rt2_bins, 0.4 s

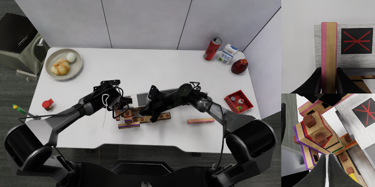R 242 8 140, -14 75 -64, 90 -17 -39, 0. L 270 126 133, 18 3 -98, 17 -99 0, 15. Camera 2 0 859, 42 3 -91, 4 -100 -1

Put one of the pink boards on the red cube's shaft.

0 127 135 122 128 128 128 255 129 128 128 128 128 128 255
